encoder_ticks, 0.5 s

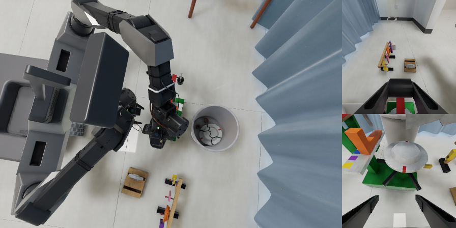R joints 62 153 -65 -45 -54 35, 194 26 194, 52 0 -85, 3 -100 1, 70. L joints -49 127 -95 9 -7 55, 311 -102 361, -5 -64 -76, -100 7 0, 36. Camera 365 -89 1080, -2 16 -99, 99 15 0
2749,3787,1304,1541,1433,2449,70,1488,3488,964,2154,1974,2674,36

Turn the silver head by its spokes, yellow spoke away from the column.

2762,3685,1504,1528,1445,2534,70,1482,3385,1001,2223,1978,2670,0
